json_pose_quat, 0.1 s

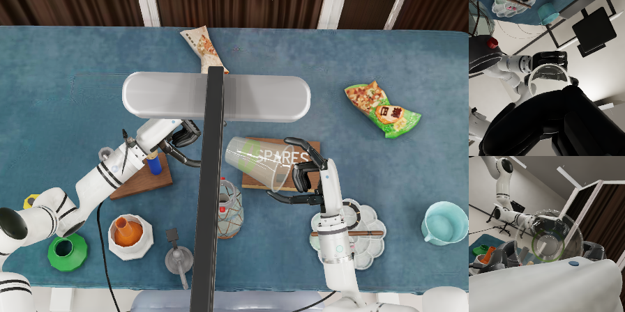R 407 -100 278, 20 94 26, 81 -31 50, 93, tips -2 78 138, -10 159 145, -18 70 92, -34 75 80, -51 77 69. L 452 23 288, -33 -93 -17, 80 -37 48, 74, tips 1 83 133, 16 147 147, 20 69 88, 37 74 78, 53 77 69. Camera 7 -18 1209, 42 0 -91, 0 -100 0
{"right": {"position": [0.407, -0.100, 0.278], "rotation": [0.317, -0.353, -0.496, -0.728], "gripper": 0.093, "thumb": [-0.002, 0.078, 0.138], "index": [-0.010, 0.159, 0.145], "middle": [-0.018, 0.070, 0.092], "ring": [-0.034, 0.075, 0.080], "little": [-0.051, 0.077, 0.069]}, "left": {"position": [0.452, 0.023, 0.288], "rotation": [0.492, 0.716, 0.269, -0.417], "gripper": 0.074, "thumb": [0.001, 0.083, 0.133], "index": [0.016, 0.147, 0.147], "middle": [0.020, 0.069, 0.088], "ring": [0.037, 0.074, 0.078], "little": [0.053, 0.077, 0.069]}}

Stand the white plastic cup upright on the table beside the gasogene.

{"right": {"position": [0.413, -0.103, 0.262], "rotation": [0.302, -0.409, -0.527, -0.681], "gripper": 0.073, "thumb": [-0.002, 0.077, 0.138]}, "left": {"position": [0.459, 0.037, 0.281], "rotation": [0.459, 0.744, 0.315, -0.369], "gripper": 0.081, "thumb": [0.001, 0.084, 0.133], "index": [0.016, 0.146, 0.147]}}
